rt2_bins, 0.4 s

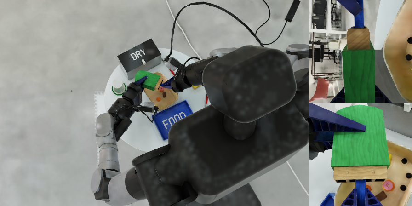R 335 4 140, 37 61 -70, 59 -74 -33, 12. L 396 62 123, 44 -85 -30, -30 17 -94, 24. Camera -32 246 1377, 25 -13 -96, -47 -89 0

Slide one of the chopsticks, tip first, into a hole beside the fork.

0 128 128 128 128 128 128 190 128 128 128 128 128 128 254
